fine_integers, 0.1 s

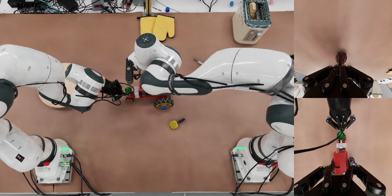R 312 21 187, 0 0 -100, 100 3 0, 49. L 311 155 73, 1 -59 -81, 100 2 0, 0. Camera -84 15 1045, 36 1 -93, -1 -100 -1
31246,2119,18694,-21822,-22554,53,4878,31058,15504,7325,18379,18808,-6015,18

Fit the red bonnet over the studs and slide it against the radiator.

31271,2160,17446,-21808,-22550,-41,890,31066,15512,7325,18374,18781,-6035,5
